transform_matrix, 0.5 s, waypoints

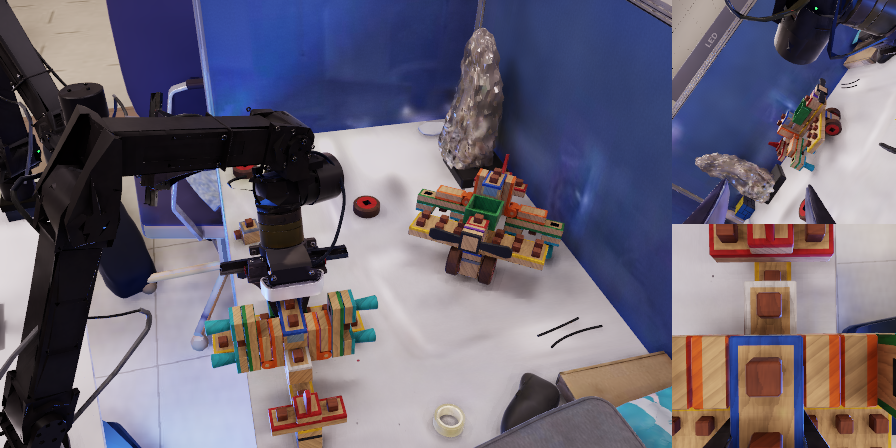R 339 -256 115, -8 -39 -92, -98 20 0, 31. L 297 -7 235, 84 -54 4, -29 -53 -80, 44. Camera 161 -819 740, 31 71 -63, 92 -40 0
right matrix: -0.184 -0.980 -0.079 0.339 -0.899 0.200 -0.389 -0.256 0.397 0.000 -0.918 0.115; gripper: 0.031
left matrix: -0.450 -0.293 0.844 0.297 -0.660 -0.527 -0.535 -0.007 0.601 -0.798 0.044 0.235; gripper: 0.044

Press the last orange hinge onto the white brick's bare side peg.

right matrix: -0.187 -0.979 -0.077 0.340 -0.902 0.202 -0.382 -0.253 0.389 -0.002 -0.921 0.113; gripper: 0.000
left matrix: -0.451 -0.293 0.843 0.297 -0.660 -0.526 -0.536 -0.007 0.601 -0.798 0.044 0.235; gripper: 0.045
